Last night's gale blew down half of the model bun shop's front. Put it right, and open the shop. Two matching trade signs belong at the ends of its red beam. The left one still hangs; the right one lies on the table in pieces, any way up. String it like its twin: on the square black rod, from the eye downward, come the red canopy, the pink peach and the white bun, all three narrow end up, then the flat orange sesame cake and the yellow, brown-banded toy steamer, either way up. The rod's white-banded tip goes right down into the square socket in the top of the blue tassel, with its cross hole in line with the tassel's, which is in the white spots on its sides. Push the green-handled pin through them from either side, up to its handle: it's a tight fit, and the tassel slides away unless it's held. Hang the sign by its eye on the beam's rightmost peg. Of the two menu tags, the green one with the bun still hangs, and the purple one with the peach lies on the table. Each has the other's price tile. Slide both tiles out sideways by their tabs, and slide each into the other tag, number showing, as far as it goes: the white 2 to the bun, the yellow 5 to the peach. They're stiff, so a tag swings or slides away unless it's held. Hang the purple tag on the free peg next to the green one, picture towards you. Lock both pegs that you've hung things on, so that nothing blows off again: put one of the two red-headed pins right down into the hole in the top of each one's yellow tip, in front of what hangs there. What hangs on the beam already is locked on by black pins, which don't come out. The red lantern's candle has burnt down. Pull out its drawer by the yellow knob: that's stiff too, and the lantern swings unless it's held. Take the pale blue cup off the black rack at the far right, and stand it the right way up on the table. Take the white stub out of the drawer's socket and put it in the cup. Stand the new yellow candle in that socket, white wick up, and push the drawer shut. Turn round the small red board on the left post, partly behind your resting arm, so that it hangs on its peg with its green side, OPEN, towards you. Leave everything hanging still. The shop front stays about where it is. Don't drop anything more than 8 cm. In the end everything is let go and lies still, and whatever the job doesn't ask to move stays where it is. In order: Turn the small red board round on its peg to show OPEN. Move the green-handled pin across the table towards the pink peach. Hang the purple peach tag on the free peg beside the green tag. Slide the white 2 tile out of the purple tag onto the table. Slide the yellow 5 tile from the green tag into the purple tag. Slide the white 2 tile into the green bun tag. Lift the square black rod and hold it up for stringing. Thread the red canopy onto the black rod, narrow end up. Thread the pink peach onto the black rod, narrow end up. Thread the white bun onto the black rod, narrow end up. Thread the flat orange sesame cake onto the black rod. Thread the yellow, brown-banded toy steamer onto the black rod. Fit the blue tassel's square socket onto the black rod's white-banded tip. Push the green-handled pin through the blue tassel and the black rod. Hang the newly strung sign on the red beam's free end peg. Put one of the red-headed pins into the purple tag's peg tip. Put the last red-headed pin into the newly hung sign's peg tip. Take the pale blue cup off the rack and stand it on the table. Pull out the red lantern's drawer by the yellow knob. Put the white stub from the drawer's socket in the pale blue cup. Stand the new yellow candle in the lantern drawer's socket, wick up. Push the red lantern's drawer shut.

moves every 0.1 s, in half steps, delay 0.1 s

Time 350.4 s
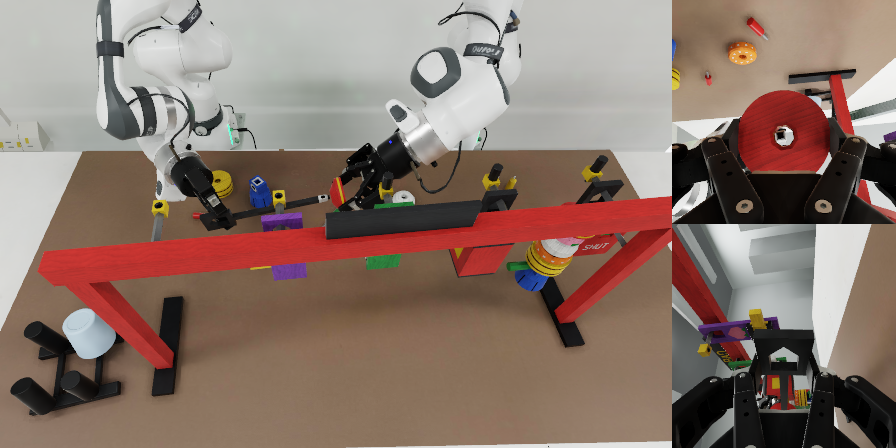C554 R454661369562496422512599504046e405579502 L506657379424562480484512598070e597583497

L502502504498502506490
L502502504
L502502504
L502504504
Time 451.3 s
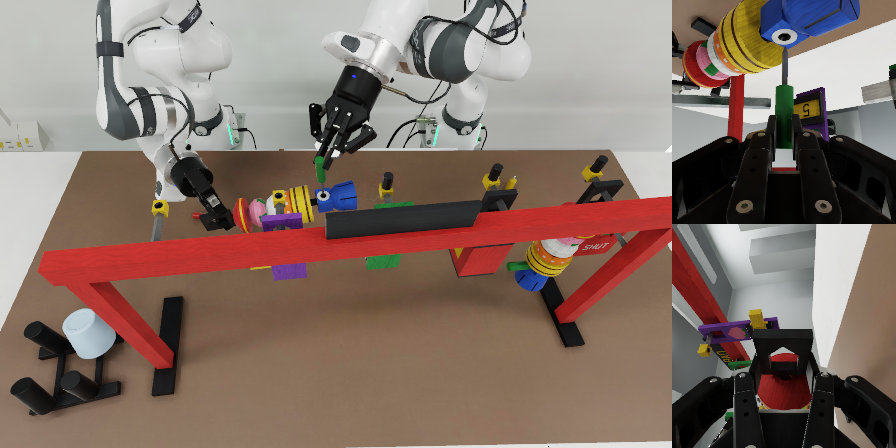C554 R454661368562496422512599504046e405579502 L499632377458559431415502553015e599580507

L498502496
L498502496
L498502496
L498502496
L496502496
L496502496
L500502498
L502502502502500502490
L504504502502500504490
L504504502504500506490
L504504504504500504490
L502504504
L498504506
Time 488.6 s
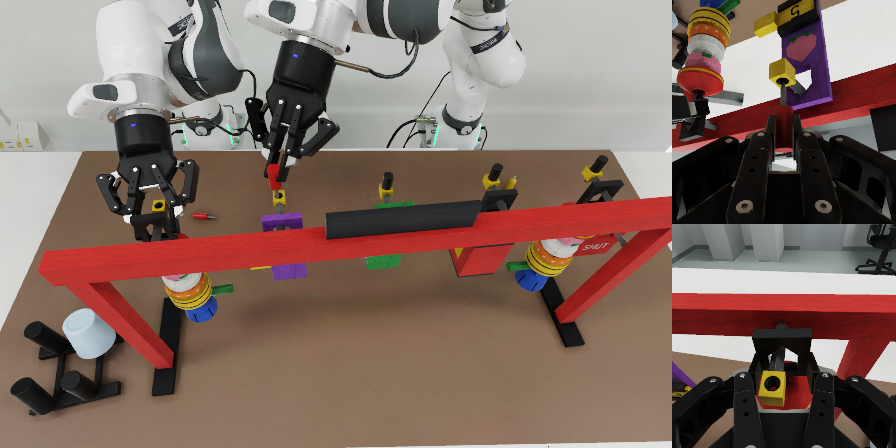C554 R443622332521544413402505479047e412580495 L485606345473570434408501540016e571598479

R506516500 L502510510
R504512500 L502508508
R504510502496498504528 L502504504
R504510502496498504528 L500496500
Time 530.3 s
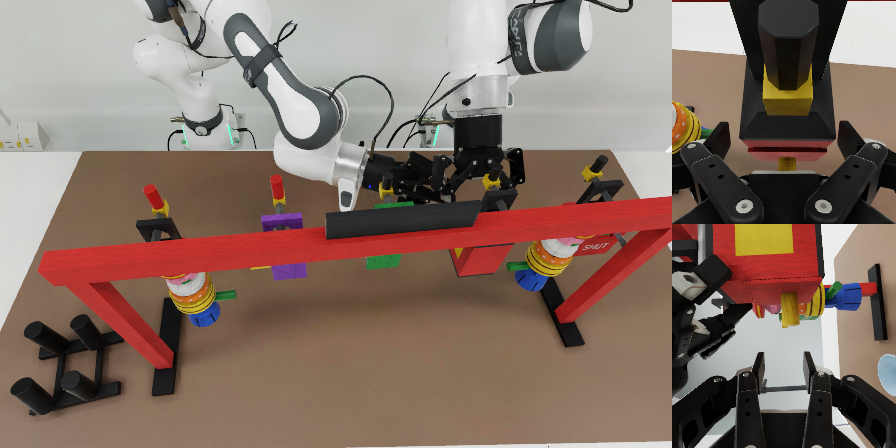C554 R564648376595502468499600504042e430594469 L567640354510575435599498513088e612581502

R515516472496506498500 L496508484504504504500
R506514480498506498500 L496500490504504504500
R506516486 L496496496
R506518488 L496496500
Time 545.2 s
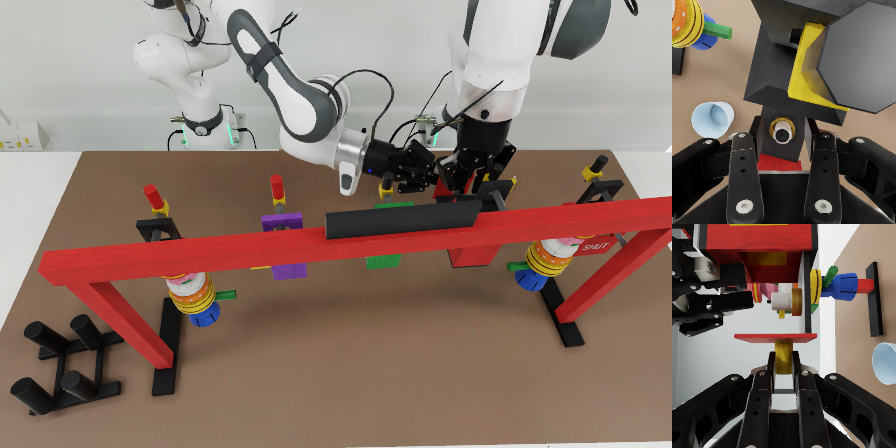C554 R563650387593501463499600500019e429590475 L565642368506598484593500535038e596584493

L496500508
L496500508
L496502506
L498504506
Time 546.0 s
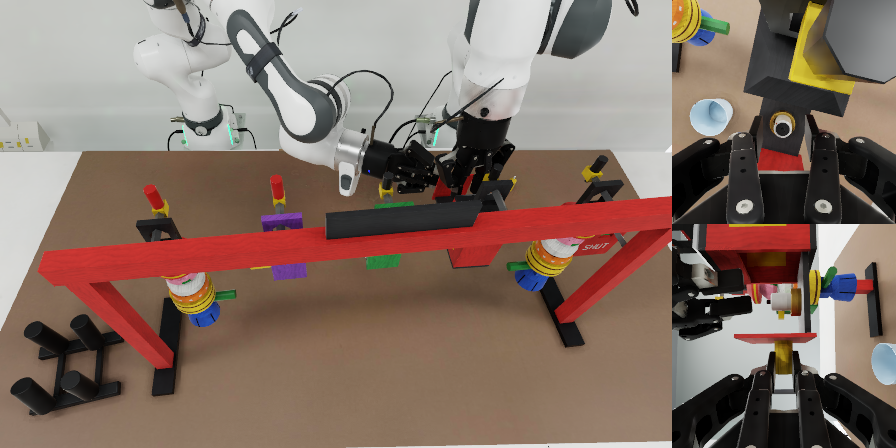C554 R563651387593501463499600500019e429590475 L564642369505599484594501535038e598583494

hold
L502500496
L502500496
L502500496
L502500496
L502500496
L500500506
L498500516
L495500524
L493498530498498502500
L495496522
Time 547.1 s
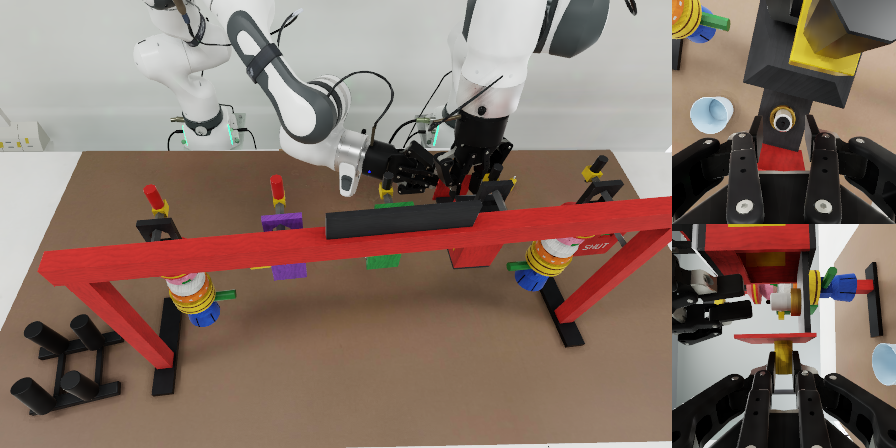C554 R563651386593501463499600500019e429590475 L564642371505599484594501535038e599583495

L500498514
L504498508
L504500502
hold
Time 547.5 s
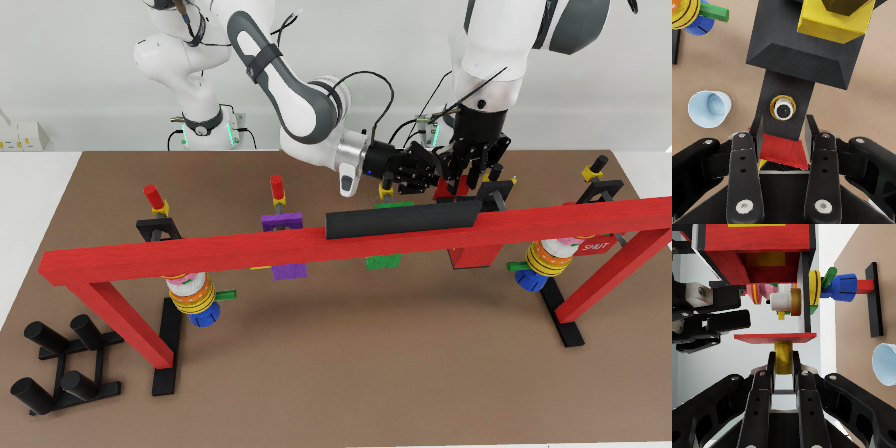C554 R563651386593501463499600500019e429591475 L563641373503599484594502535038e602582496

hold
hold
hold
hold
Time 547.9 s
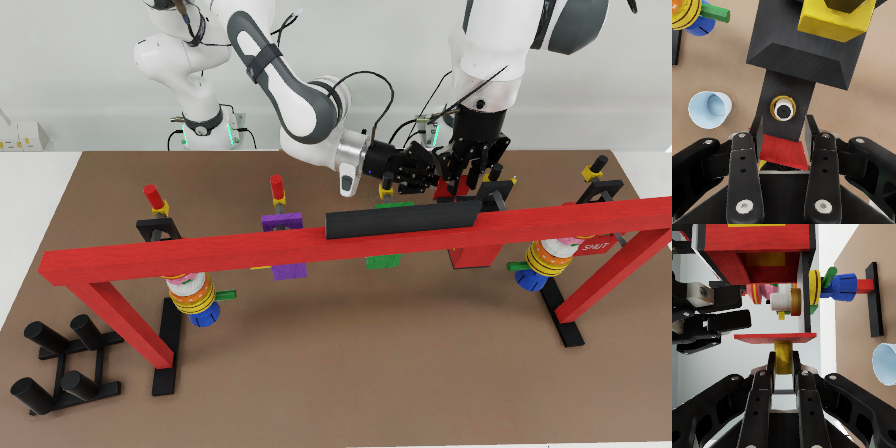C554 R563651386593501463499600500019e429591475 L563642373504599484593502535038e602582497

hold
hold
hold
hold
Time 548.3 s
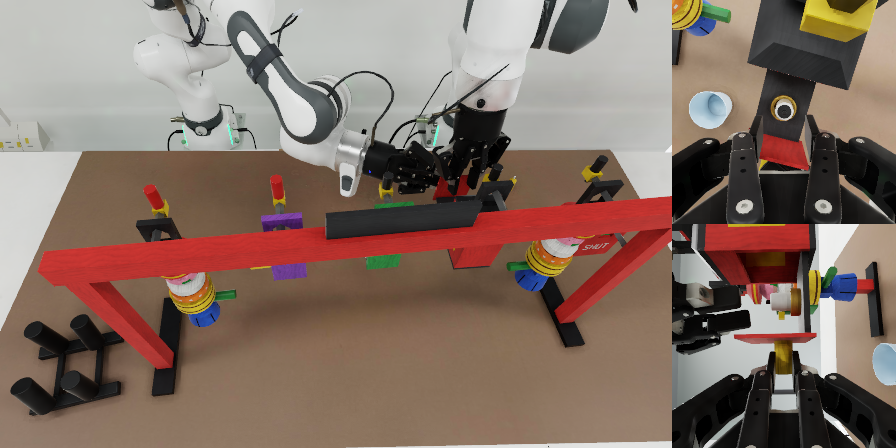C554 R563651386593501463499600500019e429591475 L563641373504599483593502536038e602582497

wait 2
L500510498
L500518496
L502532494
L504542490
L506542490
L506538490
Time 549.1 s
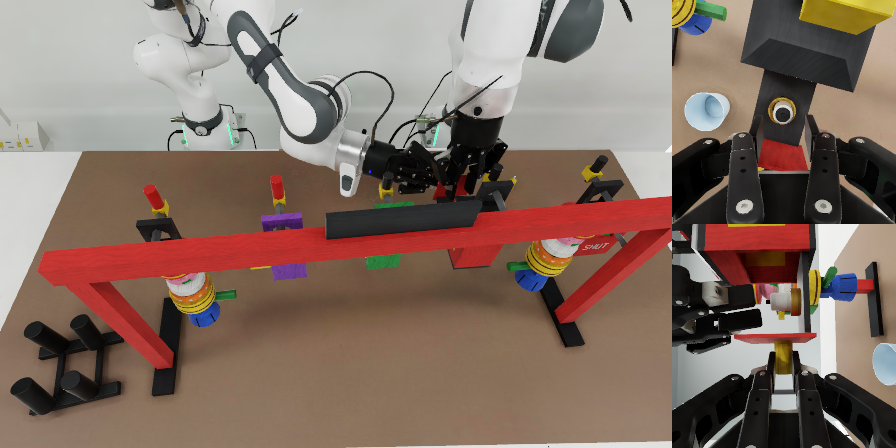C554 R563651386593501463499600500019e429591475 L563646373504599483594502535038e602582497

L508528488
L508520488
L508512488
L508510488
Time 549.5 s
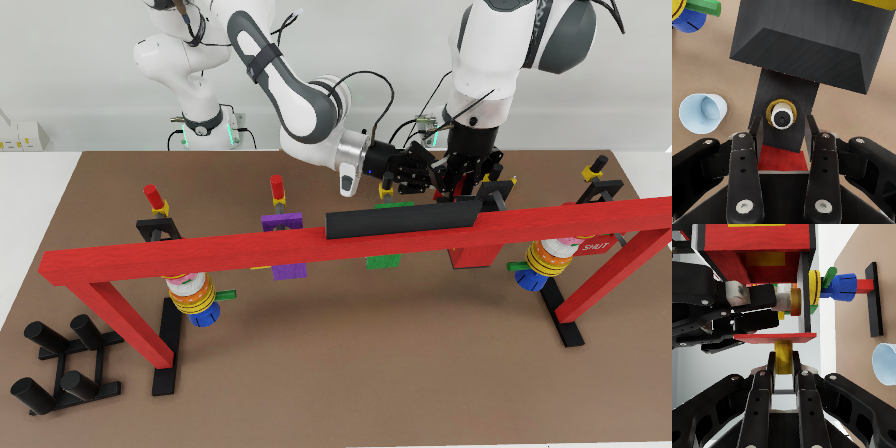C554 R563651386593501463499600500019e429591475 L563650373504599483594502535038e602582497

L508506488
L510506488
L510504488
L510504488
L508504488500498498462
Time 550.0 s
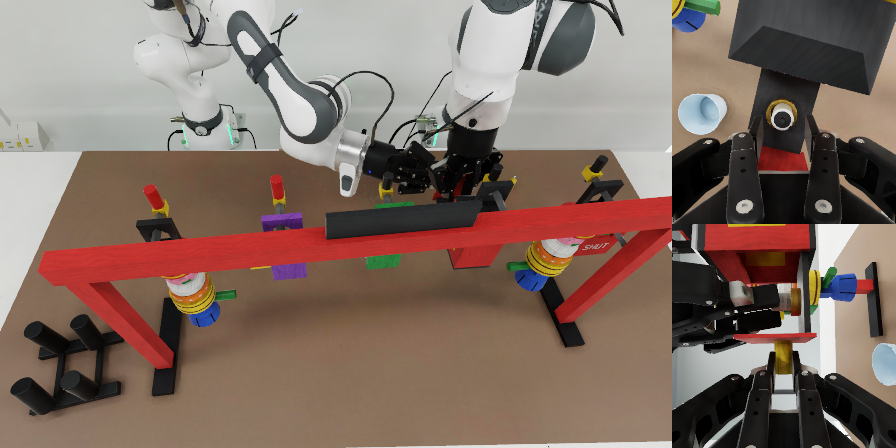C554 R563651386593501463499600500019e429591475 L563650373504599483594502535038e602582497

L508504488500498498462
L508504488500498498463
L506504490500498498479
L502504490500500498484
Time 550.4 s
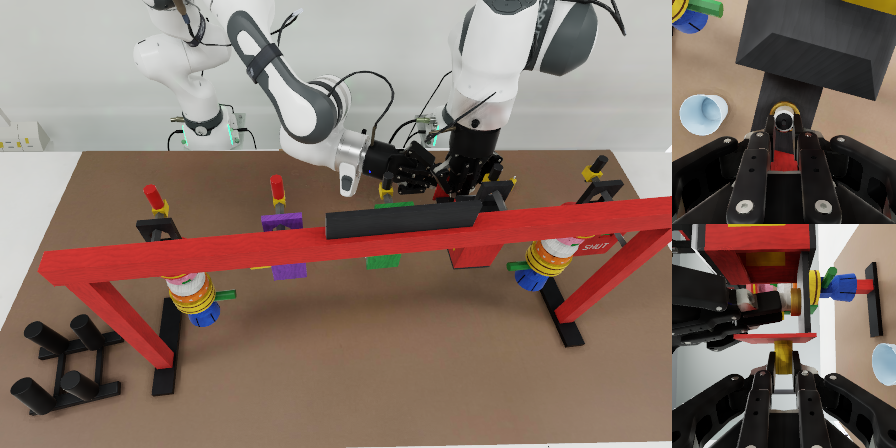C554 R563651386593501463499600500019e429591475 L564650373504599483594503535017e603582497

L502504490500500498484
L502496490500500498484
L502486492
L504468492
L504448492
L522436499502498498490
L540432503502496500490
L574460520504490500490
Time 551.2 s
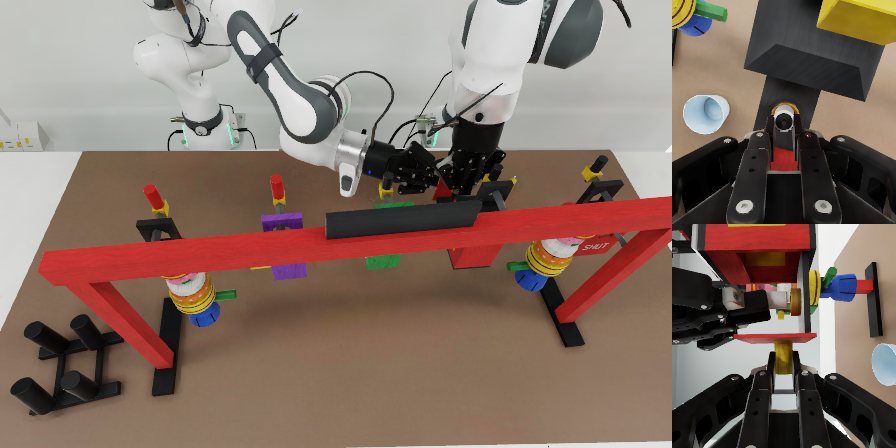C554 R563651386593501463499600500019e429591475 L565646372504598483593503536017e603582497

L599490538508488502490
L621532561512482504490
L630564581514476510490
L620598597514472512490
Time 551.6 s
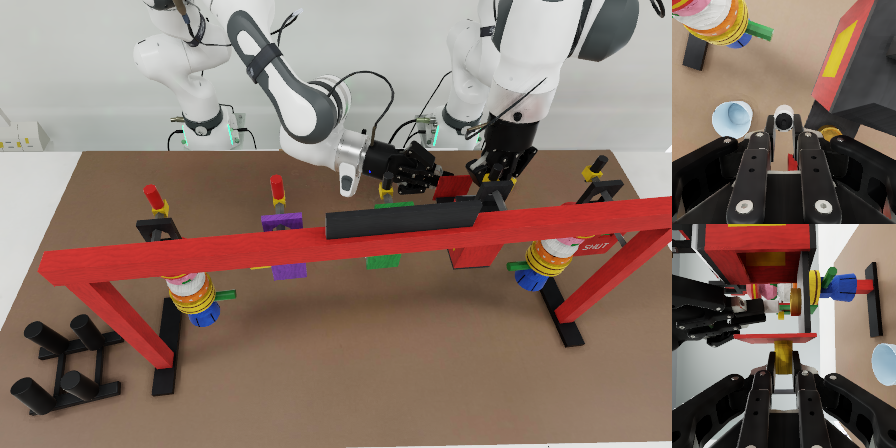C554 R563651386593501463499600500019e429591475 L580646372507599486589500545017e607582498

L602620600512470516490
L566640598510470516490
L536652593510470516490e563502546
L502646580510472512490e533500529
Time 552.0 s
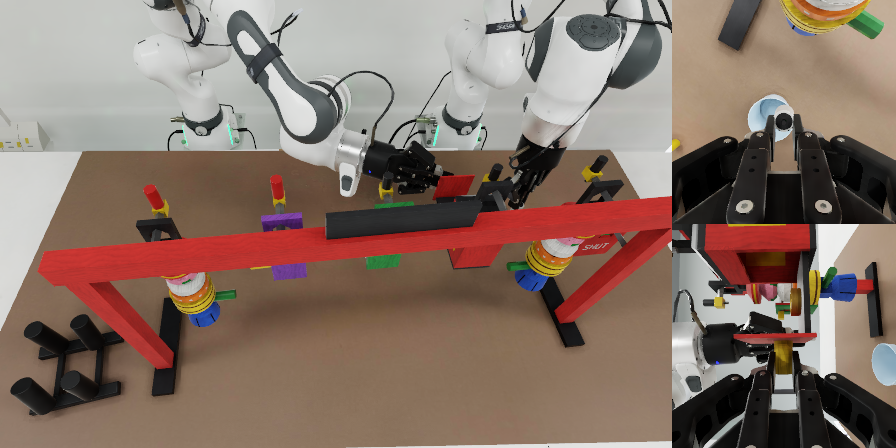C554 R563651386593501463499600500019e429591475 L600667384504600495579500562017e618581503

L480634570508474510490
L463598553506480508490
L457568537504486508490
L465534521502492506490
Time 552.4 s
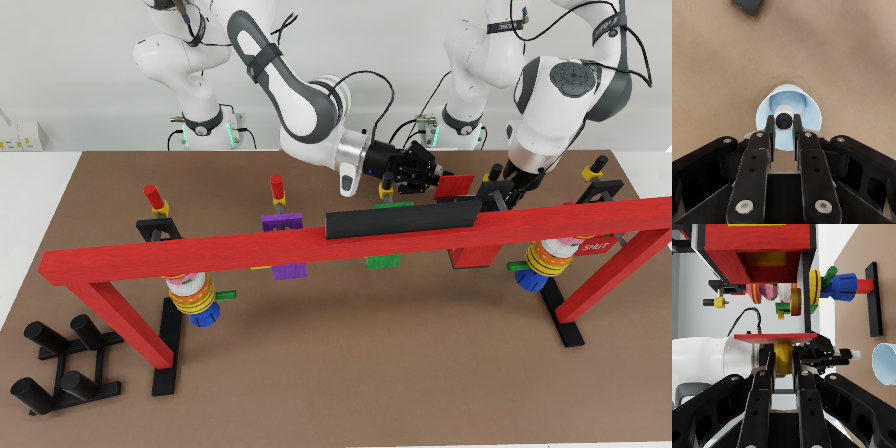C554 R563651386593501463499600500019e429591475 L600685391503600499571499570017e619581504

L474514511
L478502505
L478498505
L478498505
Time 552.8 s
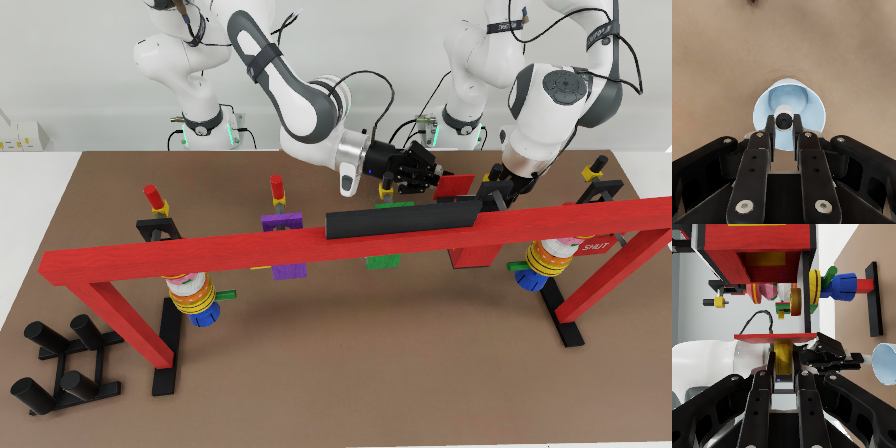C554 R563651387593501463499600500019e429591475 L598688392502600499570499572017e619581504

L478498505
L482498506
L488498506
L492500504
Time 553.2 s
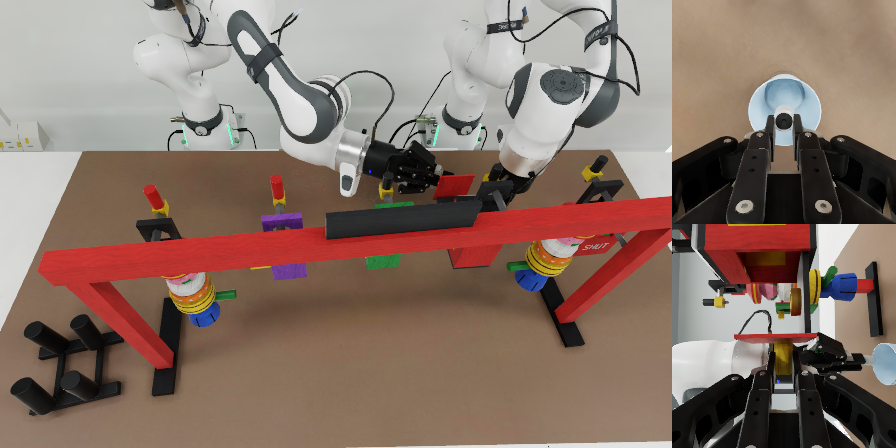C554 R563651387593501463499600500019e429591475 L596688393501600499570500572017e619581504

L496500504
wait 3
L500510500
L500522500
L500544500
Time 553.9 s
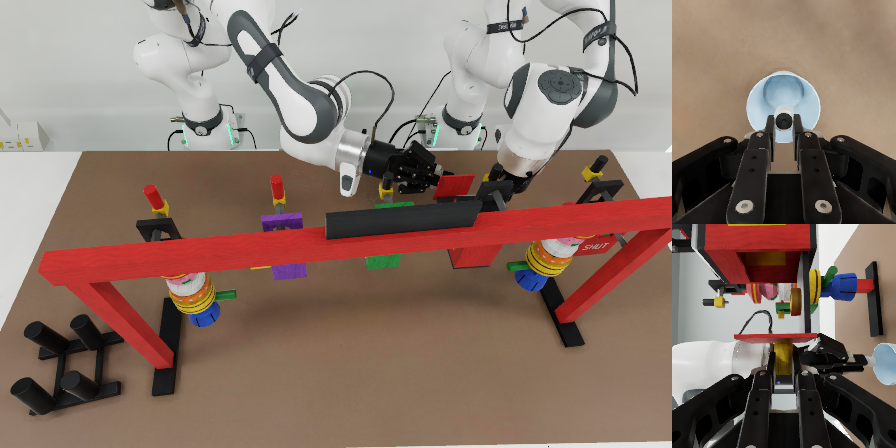C554 R563651387593501463499600500019e429591475 L596688393500600499569500572017e619581504

L504562500
L506572498
L508574494
L510566492502504494490
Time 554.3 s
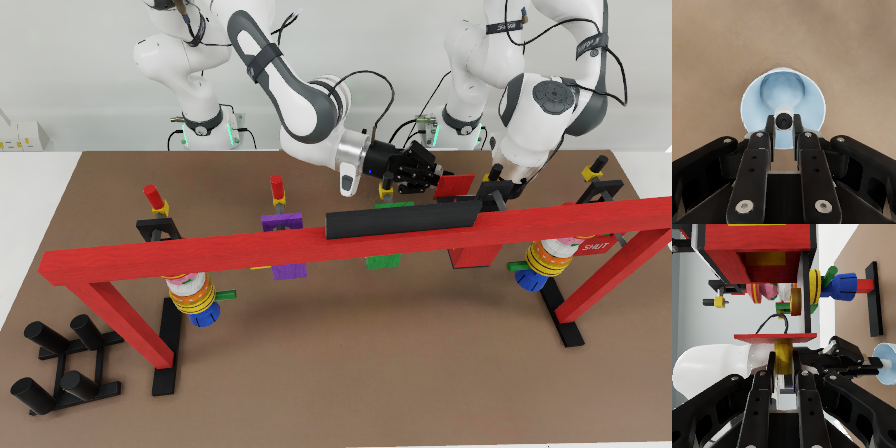C554 R563651387593501463499600500019e429591475 L595696394498600499568502573017e617581502

L510556490500504494490
L512542488500506494490
L510532488500506496490
L512520490500506498490
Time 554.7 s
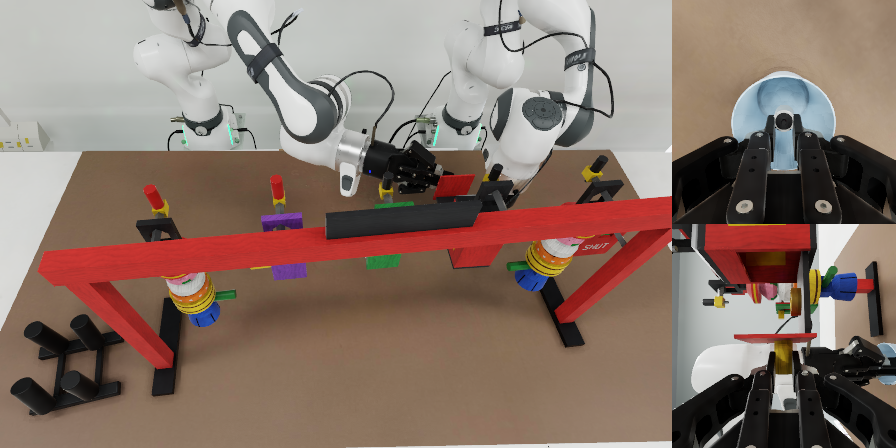C554 R563651387593501463499600500019e429591475 L594704394500600499568501574017e612581499

L512514490500506498490
L510508492500506498490
L510506492500506498490
L508506492500506498514
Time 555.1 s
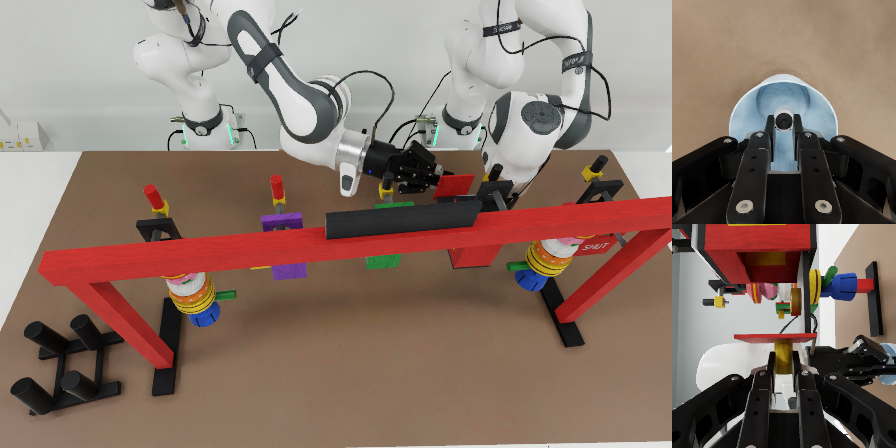C554 R563651387593501463499600500019e429591475 L595705394500600499568501574017e611582498

L508504492500506498511
L508504492500504498511
L506504494
L504494494
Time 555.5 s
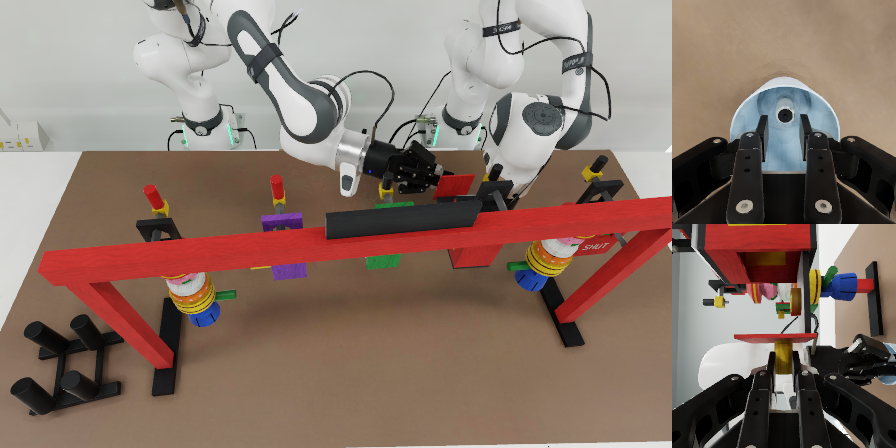C554 R563651387593501463499600500019e429591475 L595705394500600499569501572028e610582498

L502486496
L500466496
L500450498
L502428502
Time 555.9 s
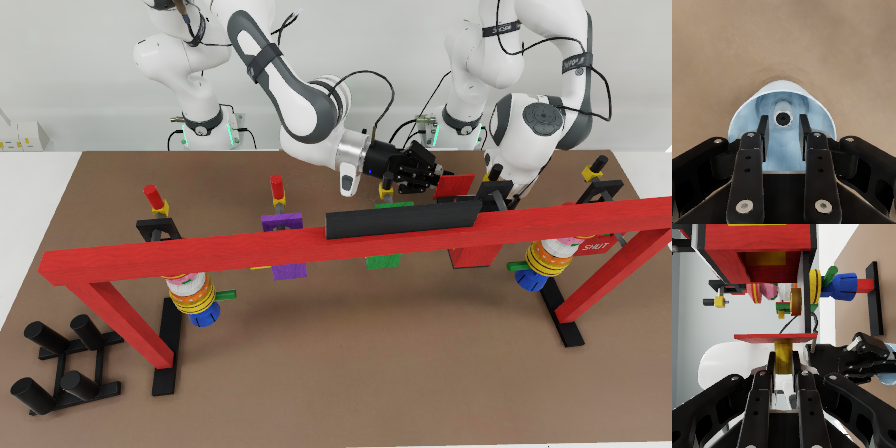C554 R563651387593501463499600500019e429591475 L596704393500600499569501572028e610582498

L502410508
L502404518502488500500
L503406526502474500500
L513424536502446500514
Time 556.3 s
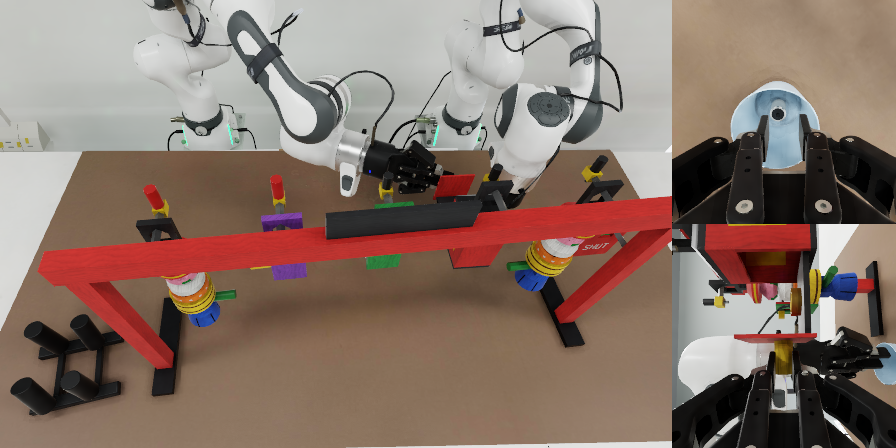C554 R563651387593501463499600500019e429591475 L595695391502600500567499574028e613581500

L523442545502422500514
L533462553502396498514
L537478559502378498500
L538488567500368496500
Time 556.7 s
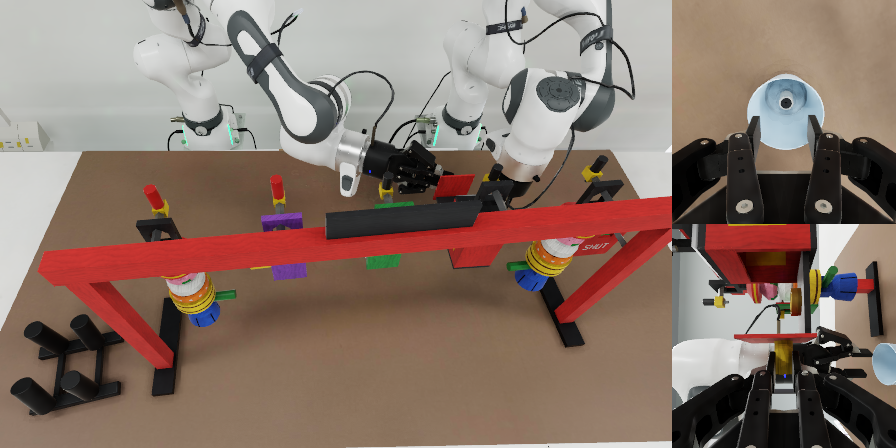C554 R563651387593501463499600500019e429591475 L598690394502600502527498596042e617581504

L538494571500364494500
L538492573500362494500e532498569
L538490571500360494500
L540490571498360492500
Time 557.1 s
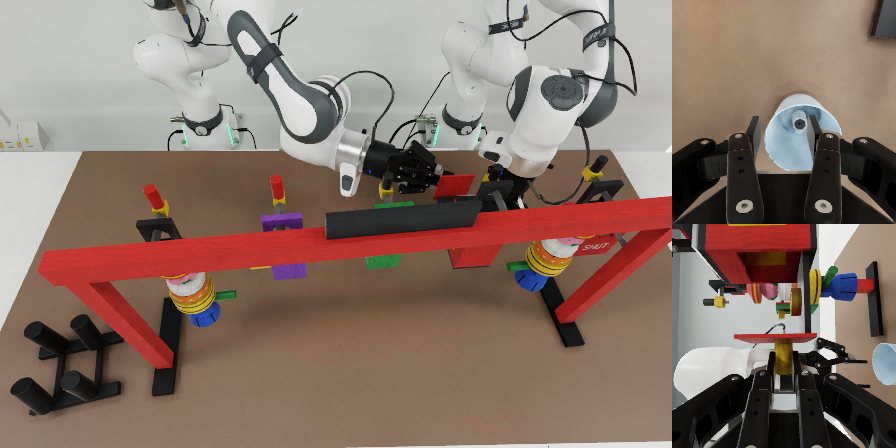C554 R563651387593501463499600500019e429591475 L602693401503600505458497591042e618581508

L538490571498360492500
L536490571498360490500
L536488571498360488500
L536488569498360488500
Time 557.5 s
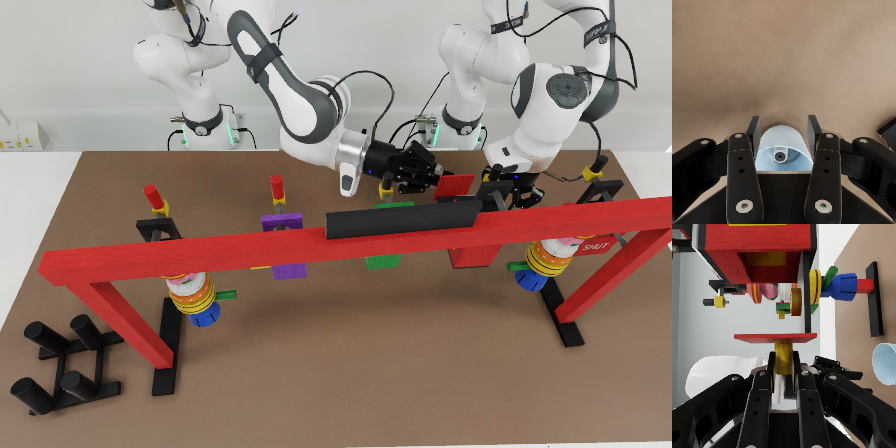C554 R563651387593501463499600500019e429590475 L607695408502600507409499541042e619580512

L538488569498360486500
L538490569496360484500
L538490571496360484500
L538490571496360482500
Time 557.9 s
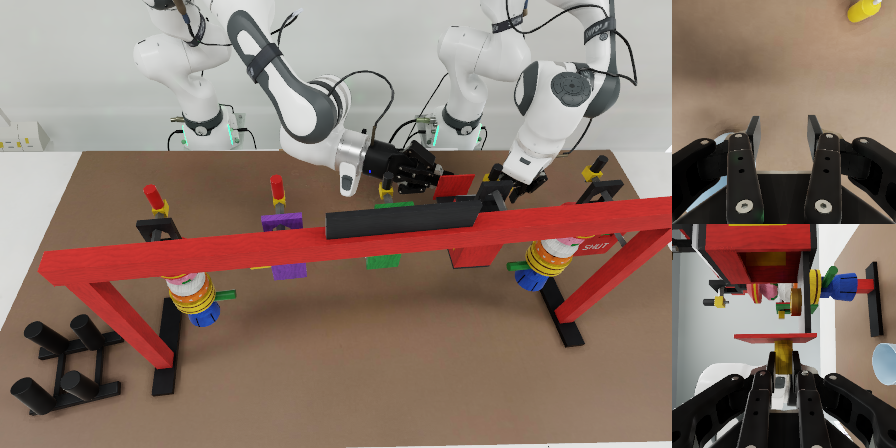C554 R563651387593501463499600500019e429590475 L610697413503599510402504480042e618580516

L538490571496360482500e488504576
L538488569496360480500
L538490569496358480500
L534490569494358480500
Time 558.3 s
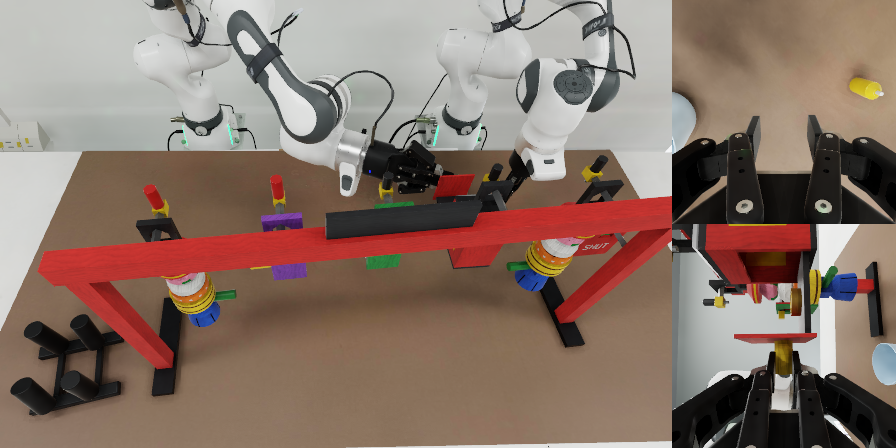C554 R563650387593501463499600500019e429590475 L615699420504599512440512421042e617580520

L532490569494358480500
L532490571495358478500
L532490571495358478500
L532490571495360476500
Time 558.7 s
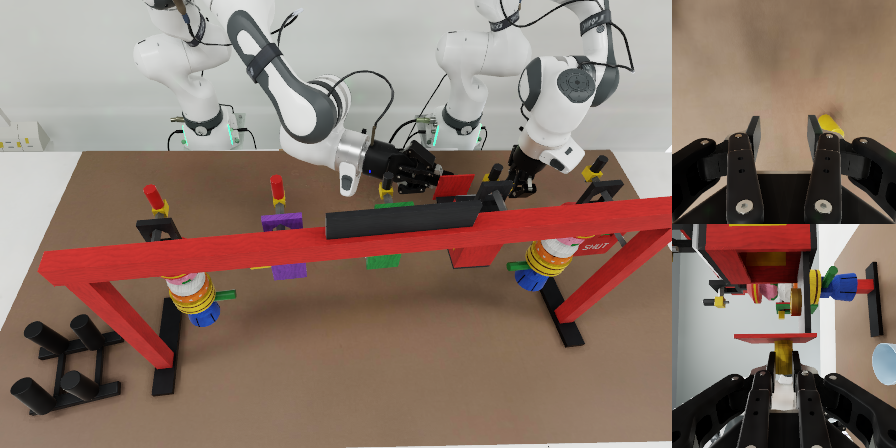C554 R563650387593501463499600500019e429590475 L620701427504599514517513402042e613580524

L534490571495360476500
L532490567495370476500
L528490563495380476500
L523486555494408480500
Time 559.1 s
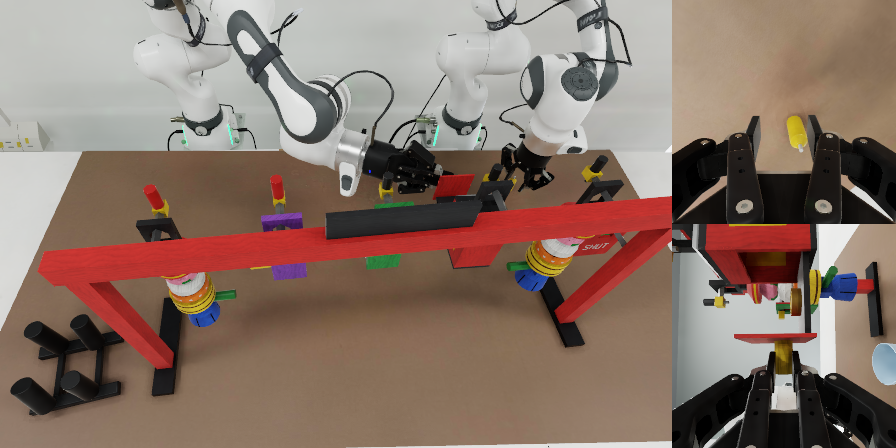C554 R563650387593501463499600500019e429590475 L624703432505599516569508428042e610580527

L517484546496430484500e455510555
L511482538496456488500e461510549
L509480532496474490500
L507480528498484492500
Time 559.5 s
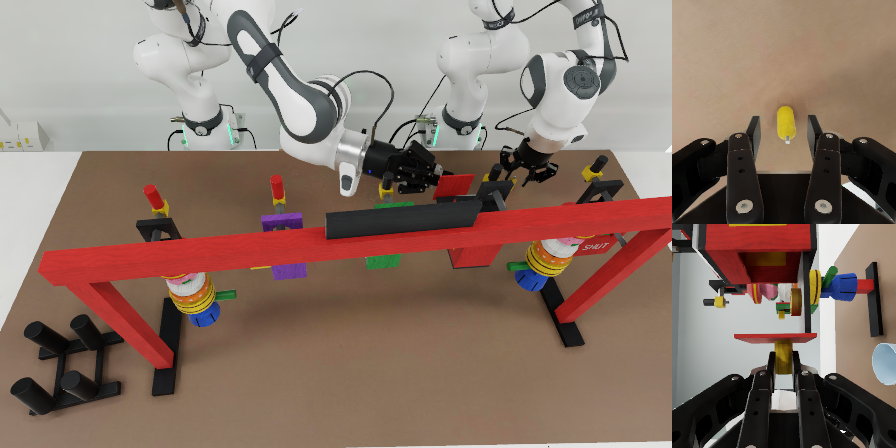C554 R563650387593501463499600500019e429590475 L626703435504599516589504454042e607581529

L505480524498490492500
L505480524498492492500
L505480524498492492500
L505480522498494494500
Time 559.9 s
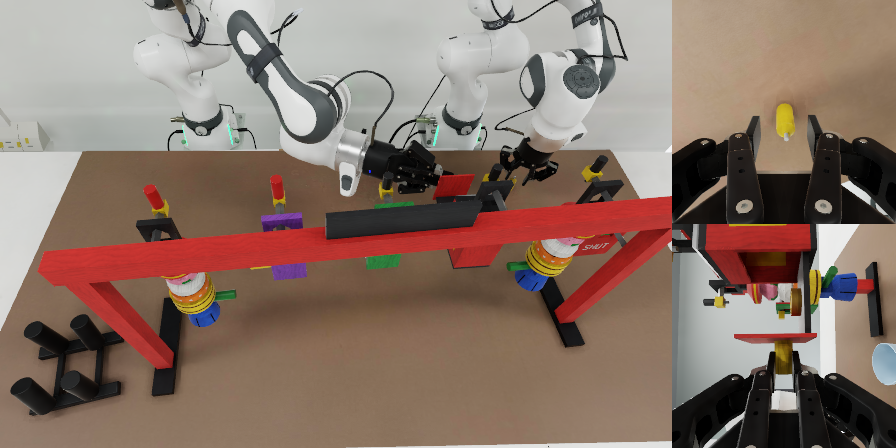C554 R563650387593501463499600500019e429590475 L626703436505598517590503457042e606581530

L508482514496496494500
L506484506
L506490502
L504496498
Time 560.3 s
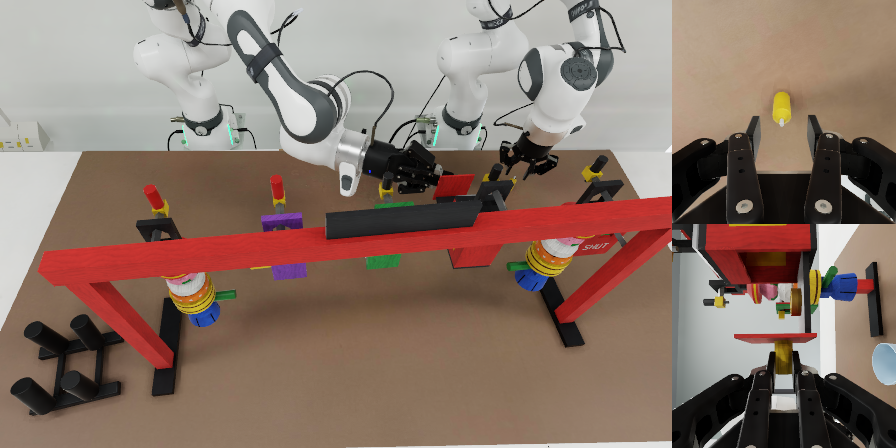C554 R563650387593501463499600500019e429590475 L626701439506599516591501460042e604582534

L504502496
L504504496
L504504496
L502504496
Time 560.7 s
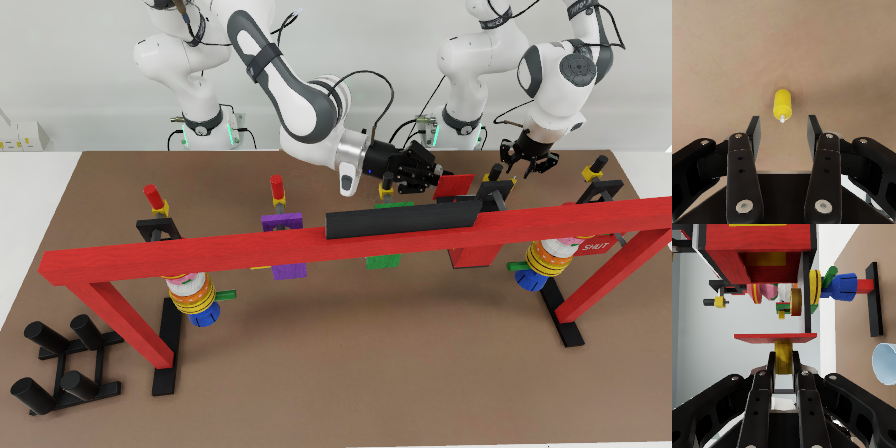C554 R563650387593501463499600500019e429590475 L627700439507599515591500459042e604582536

L500504496
L500504496
L500504496
L500504496
L500504496
L500512498
L502518502
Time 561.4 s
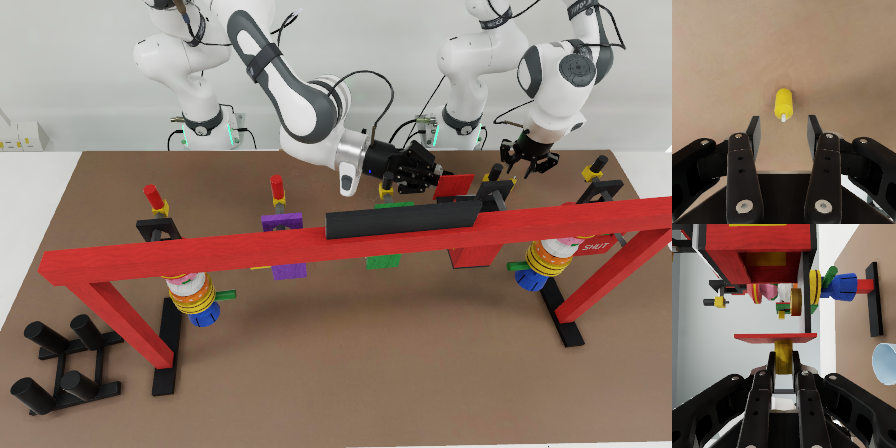C554 R563650387593501463499600500019e429590475 L627701439507599515591499459042e604582536

L502534502
L502550502
L504554500
L504552500e491494464
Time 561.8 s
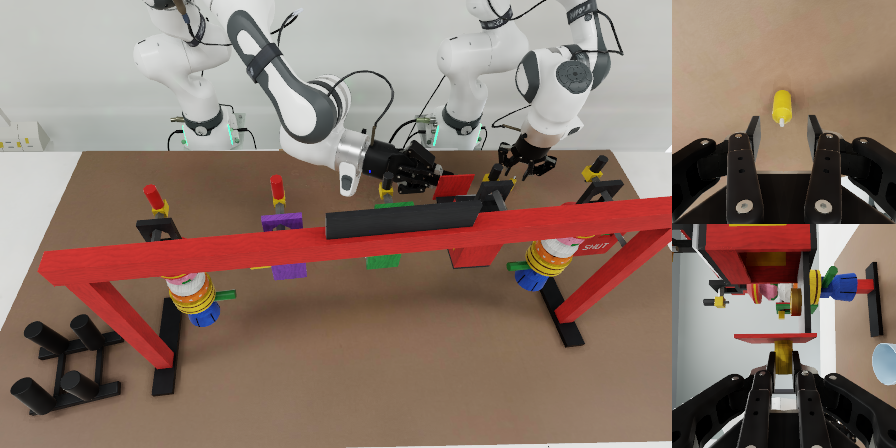C554 R563650387593501463499600500019e429590475 L627705440508598516591500459042e604582533

L506538498e487496470
L506526498
L502518496
L498514494
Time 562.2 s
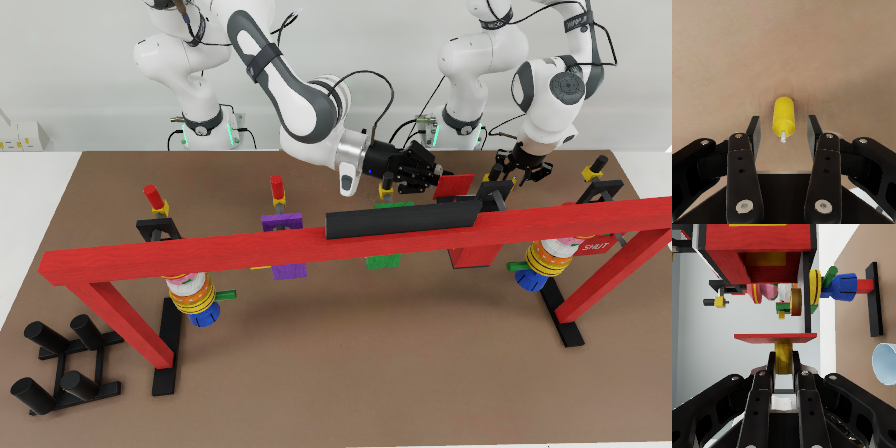C554 R563650387593501463499600500019e429590475 L628710441509598517591499459042e603581529

L496510494496500504500
L496508494496500506500
L496506494496500504500
L496506494496500504500
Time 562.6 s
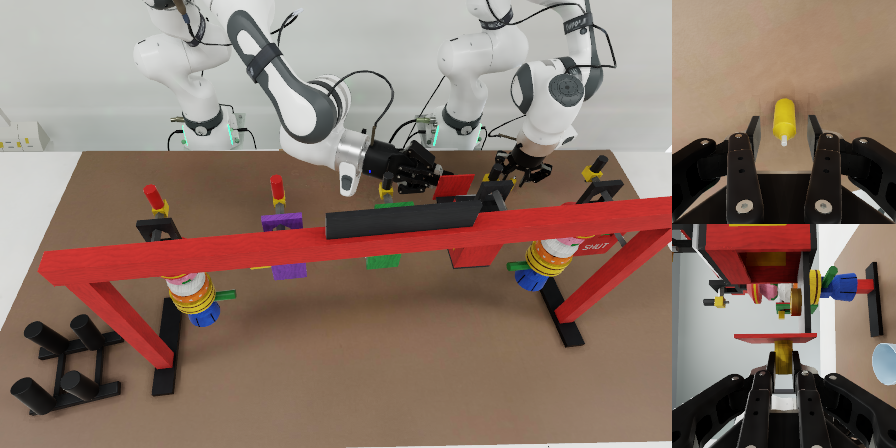C554 R563650387593501463499600500019e429590475 L628711441509598517591499459042e603581528

L496506496496500504460
L496506498498500506460
L496504498498502504460
L498502498498502504475e488500498
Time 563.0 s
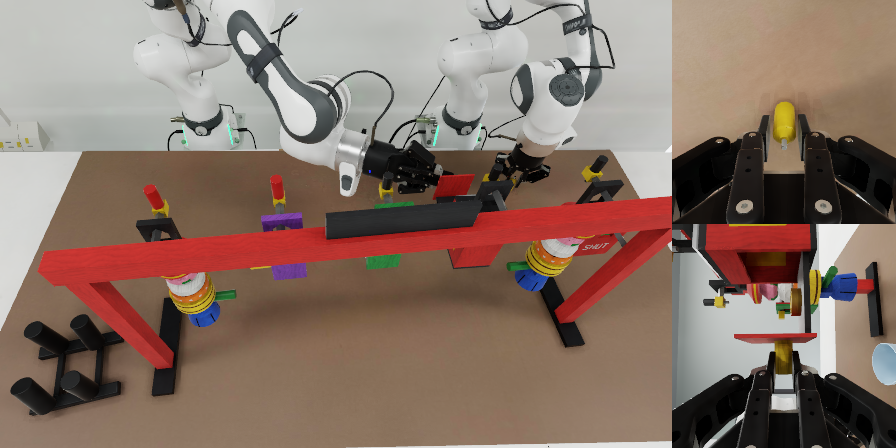C554 R563650387593501463499600500019e429590475 L628711441508598516592499460022e603581528

L498500498500502502482e490500498
L498500498500502500483
L498490498498502500483
L498480498
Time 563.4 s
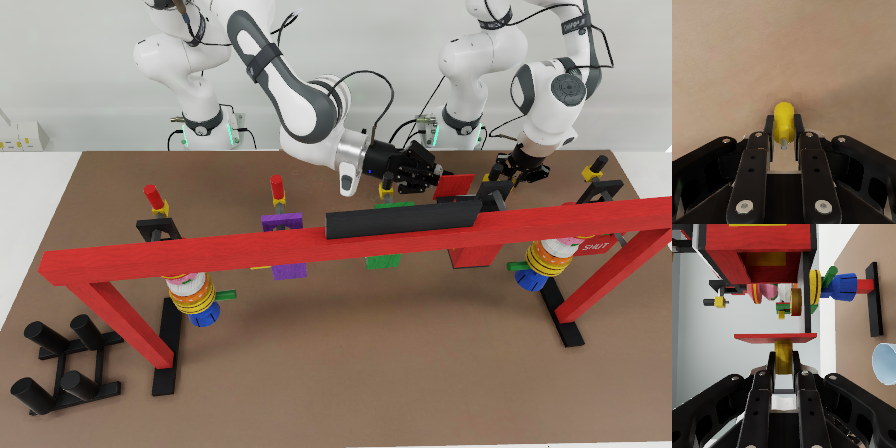C554 R563650387593501463499600500019e429590475 L628712441507598516591500459018e602581528

L496458496
L494438494498504502490
L484400486498516502490
L474370479498526504490
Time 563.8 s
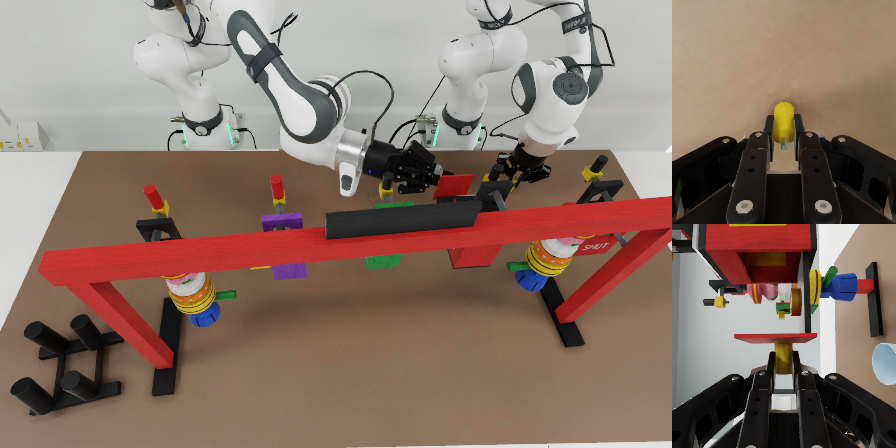C554 R563650387593501463499600500019e429590475 L628709439507599515591501458018e602581529

L455342465496542506490e484518576
L441328455496554506490e492518568
L429322446496566506490
L423324440496572506490
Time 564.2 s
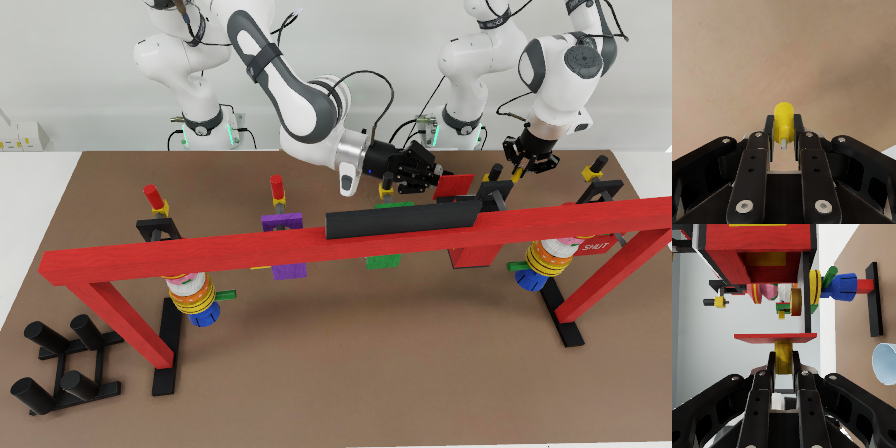C554 R563650387593501463499600500019e429590475 L623691432507599512580502440018e600582535

L416332434496580508490
L414340430496584508490
L412348426498588506490
L412356420500592506490
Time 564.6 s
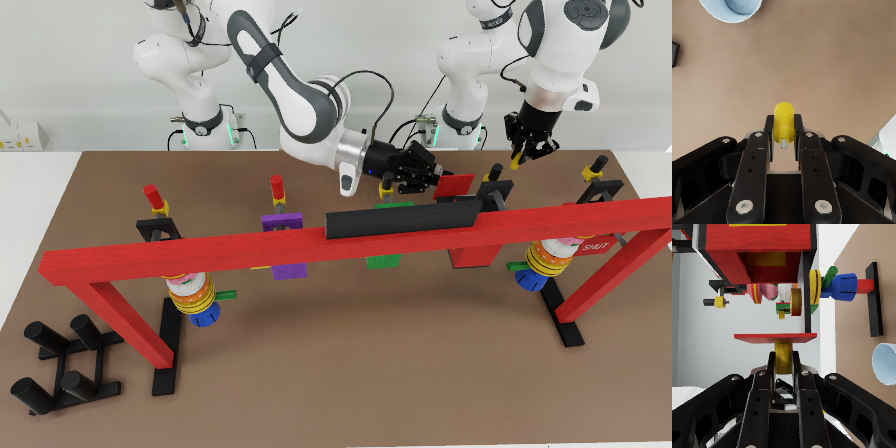C554 R563650387593501463499600500019e429590475 L609665419507600502543499410018e602582536

L408366410502596504490
L406372402502598502490
L405380394502602498490
L403386390502604496490
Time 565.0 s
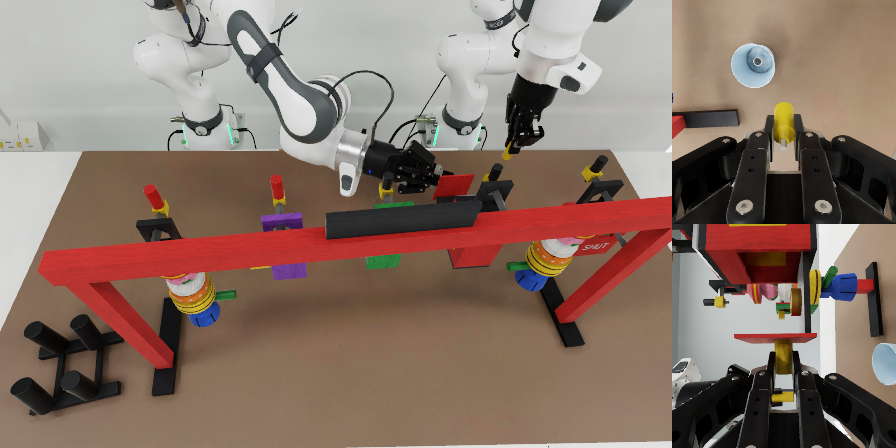C554 R563650387593501463499600500019e429590475 L596648407506600495499495400018e605581530

L401396386500610492490
L401404382498612488490
L403426382496612482490
L407444382495612478490
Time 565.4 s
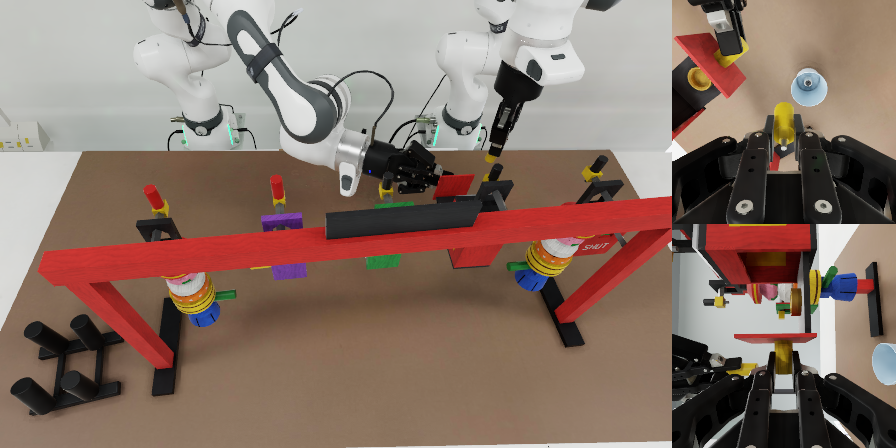C554 R563650387593501463499600500019e429590475 L577633388502599488437491422018e604580513

L422476398497596478490
L436500410496580480490
L466524437496552484490
L485538458496530488490
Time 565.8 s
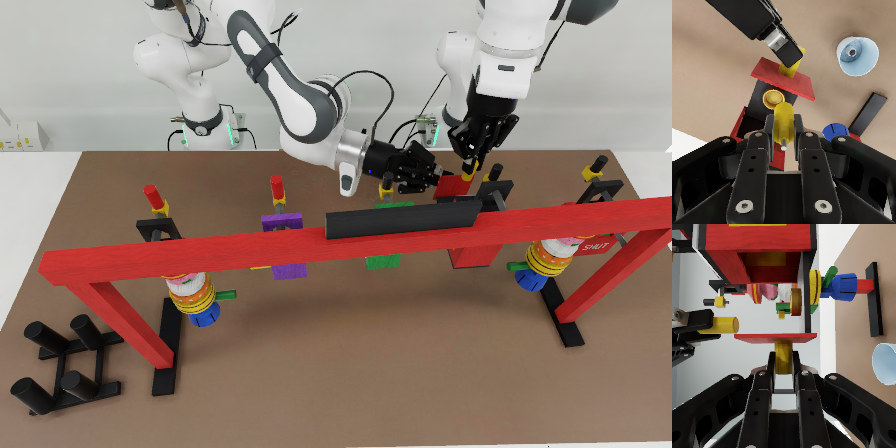C554 R563650387593501463499600500019e429590475 L564634375501599485409495459018e601581499

L503538478496514490490
L512536492496506490490
L516526502496502490490
L516516506496500490490
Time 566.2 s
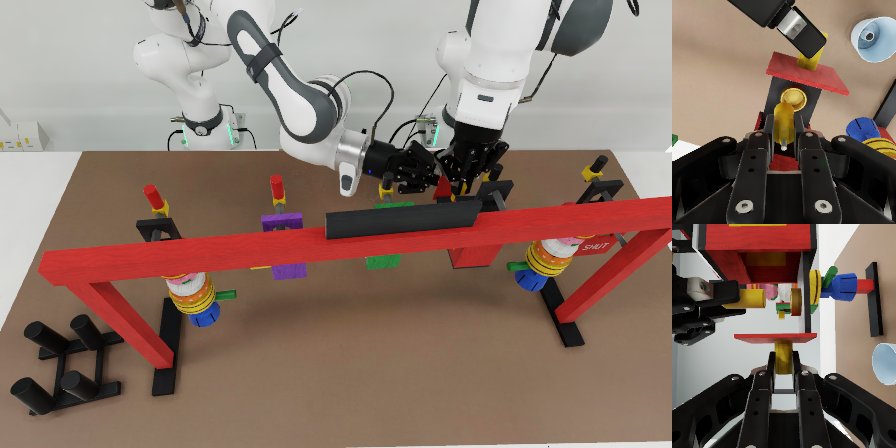C554 R563650387593501463499600500019e429590475 L562642371501599485407495464018e601582495

L516504506496500492490
L516494506496500492490
L518488506496498492490
L518486506496498492490
